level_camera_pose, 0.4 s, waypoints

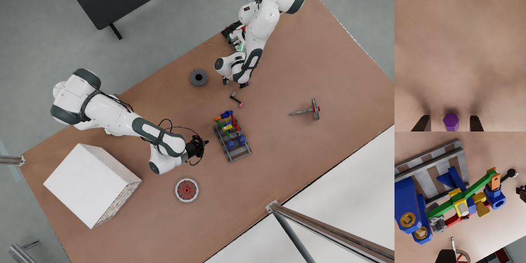R 37 1212 166, 67 61 41, -20 -39 90, 0. L 325 1448 613, 60 80 3, -5 0 100, 37. Camera 1466, -1 98 18, 100 1 0
R509803291567561541480461590000 L581862403560580503495500600037

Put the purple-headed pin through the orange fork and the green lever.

R509803292567561541480462590000
